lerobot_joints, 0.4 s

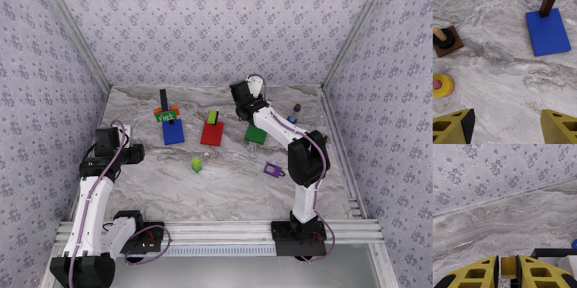R joints 29 111 90 -21 41 29, 506 -155 201, 81 -32 -49, -35 -94 2, 13. L joints 0 50 51 -51 1 1, 250 312 199, 64 1 -77, 2 -100 0, 53. Camera -169 -1 957, 50 0 -86, 0 -100 -1
{"right_j1.pos": 28.5, "right_j2.pos": 110.6, "right_j3.pos": 89.8, "right_j4.pos": -20.5, "right_j5.pos": 41.4, "right_j6.pos": 28.6, "right_grip.pos": 14, "left_j1.pos": 0.4, "left_j2.pos": 49.6, "left_j3.pos": 51.2, "left_j4.pos": -51.2, "left_j5.pos": 0.9, "left_j6.pos": 0.7, "left_grip.pos": 58}

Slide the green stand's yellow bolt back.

{"right_j1.pos": 30.1, "right_j2.pos": 110.7, "right_j3.pos": 91.0, "right_j4.pos": -24.0, "right_j5.pos": 43.4, "right_j6.pos": 30.1, "right_grip.pos": 32, "left_j1.pos": 0.4, "left_j2.pos": 49.6, "left_j3.pos": 51.2, "left_j4.pos": -51.2, "left_j5.pos": 0.9, "left_j6.pos": 0.7, "left_grip.pos": 58}
